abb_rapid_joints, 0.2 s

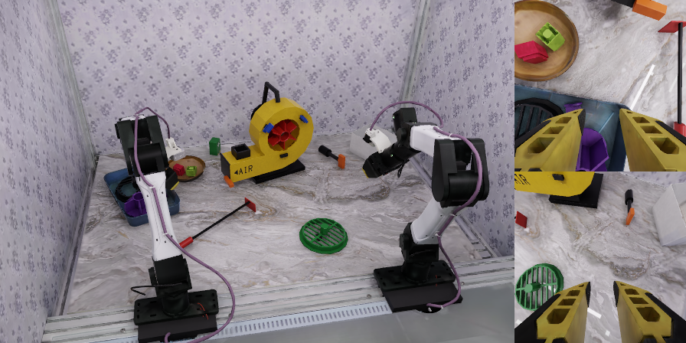R joints -8 68 47 -37 -21 -29, 302 -285 148, 54 28 -79, 45 -89 -1, 28. L joints 10 122 97 -62 28 69, 425 310 80, 13 -45 -88, -86 -50 12, 43. Camera -735 226 941, 80 -13 -58, -16 -99 0
T_ROB_R: MoveAbsJ [-7.9,68.1,47.4,-37.0,-21.2,-29.1], vmax, fine, tool0;
T_ROB_R: g_MoveTo 28.3;
T_ROB_L: MoveAbsJ [9.6,122.0,96.6,-61.9,28.1,69.4], vmax, fine, tool0;
T_ROB_L: g_MoveTo 42.7;

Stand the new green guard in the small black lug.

T_ROB_L: MoveAbsJ [5.3,113.1,86.5,-55.4,33.7,69.6], vmax, fine, tool0;
T_ROB_L: g_MoveTo 43.0;
